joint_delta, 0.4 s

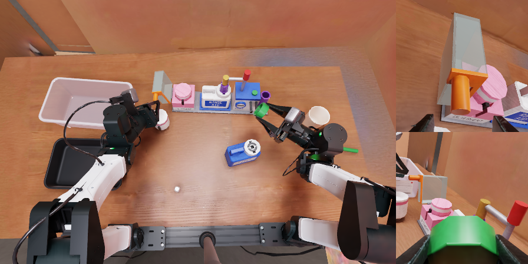R joints -10 89 24 68 -63 -12, 348 -164 209, 61 79 2, 76 -60 25, 45. L joints -1 87 37 24 19 -26, 417 190 149, 84 -34 -42, -8 -85 52, 42. Camera 68 36 801, 35 0 -94, -3 -100 -1

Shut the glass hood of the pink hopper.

R500500500500500500455 L484571543536471475500
